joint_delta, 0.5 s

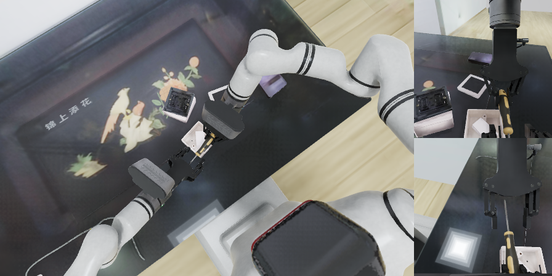R joints 51 94 -116 -72 -97 -79 113, 314 -39 106, -12 46 -88, 97 26 0, 17. L joints -38 -68 160 97 26 13 -85, 296 37 122, 21 -76 -62, -97 -26 0, 47. Camera 209 52 841, 15 -11 -98, -58 -81 0

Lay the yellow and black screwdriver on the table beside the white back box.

R500500500500500500500483 L471430513440505494497457
